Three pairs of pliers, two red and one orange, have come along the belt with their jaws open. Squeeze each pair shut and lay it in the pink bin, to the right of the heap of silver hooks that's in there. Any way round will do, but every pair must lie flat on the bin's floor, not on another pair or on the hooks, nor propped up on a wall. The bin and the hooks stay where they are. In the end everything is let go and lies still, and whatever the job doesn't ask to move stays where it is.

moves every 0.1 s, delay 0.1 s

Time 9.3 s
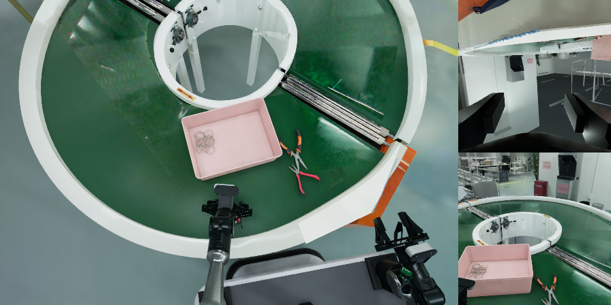C575 R628720266478517596403493478071 L502747275508592538401505509071

L500504491496501501500
L500499492497501501500
L500499492497502501460
L500499492497502501460
L500499493497501501460
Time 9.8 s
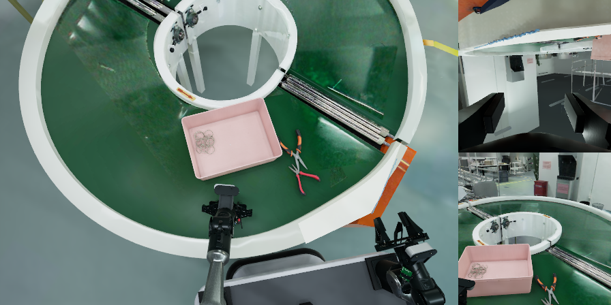C575 R628720266478517596403493478071 L502747274508593537401505509047

L499499495498501501463
L499499496498501501468
L499499496499501501468
L499499496499501501468
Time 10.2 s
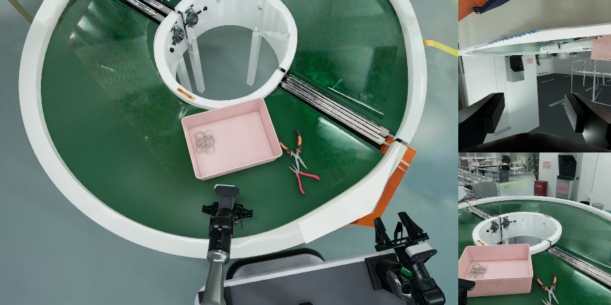C575 R628720266478517596403493478071 L502747274508593536401506509033

L499489497
L499479498
L504461507503500499490
L508447518507499498490
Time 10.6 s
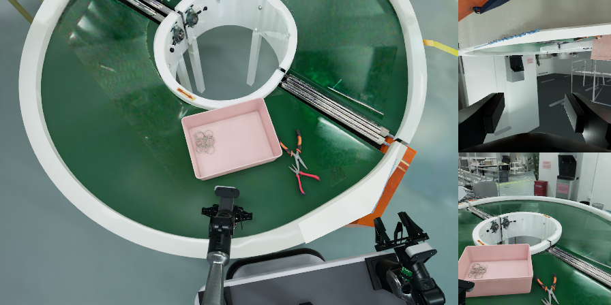C575 R628720266478517596403493478071 L502745271508595531401505510033

L510448522509498497490
L510457521508497497490
L507472515506498498490
L504482511506498498490
